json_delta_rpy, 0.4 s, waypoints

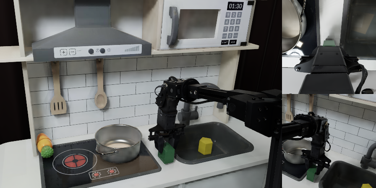R 317 7 41, 0 2 -100, -3 -100 -2, 26. Camera -199 326 419, 84 -40 -37, -41 -91 4

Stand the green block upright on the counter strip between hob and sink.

{"arm": {"position": {"x": -1.2, "y": -0.5, "z": -12.9}, "rotation": {"roll": -0.6, "pitch": 0.1, "yaw": -0.3}, "grip": 0.00}}
